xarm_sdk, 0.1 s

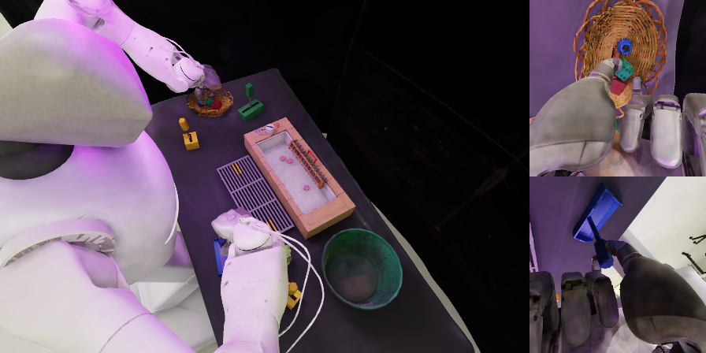R 234 -130 106, -17 4 -98, -25 -97 0, 18, tips -46 -82 197, -43 -108 195, -26 -77 97, -6 -79 92, 12 -86 83. L 414 460 47, -15 34 -93, 91 41 0, 30, tips -48 77 195, -45 117 195, -27 81 94, -5 83 90, 13 89 80. Camera 208 -429 891, 24 47 -85, 89 -46 0
right.set_servo_cartesian([234.3, -129.6, 106.0, -180.0, 10.1, -14.5])
right.set_gripper_position(164)
right.move_thumb(-46.2, -81.6, 196.7)
right.move_index(-43.2, -107.8, 195.5)
right.move_middle(-26.3, -77.1, 96.5)
right.move_ring(-6.3, -78.7, 91.9)
right.move_little(12.1, -85.8, 82.7)
left.set_servo_cartesian([414.2, 460.4, 47.4, 179.8, -22.2, 114.5])
left.set_gripper_position(264)
left.move_thumb(-47.6, 76.5, 195.1)
left.move_index(-44.9, 116.8, 195.2)
left.move_middle(-27.1, 81.1, 94.5)
left.move_ring(-5.3, 82.7, 90.1)
left.move_little(12.7, 88.9, 79.6)

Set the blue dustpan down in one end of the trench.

right.set_servo_cartesian([234.2, -129.5, 106.1, -180.1, 10.1, -14.5])
right.set_gripper_position(4)
right.move_thumb(-46.2, -81.5, 196.8)
right.move_index(-43.1, -107.6, 195.4)
left.set_servo_cartesian([413.9, 460.5, 47.5, 179.9, -22.1, 114.5])
left.set_gripper_position(286)
left.move_thumb(-47.3, 77.3, 194.9)
left.move_index(-44.7, 116.3, 195.1)
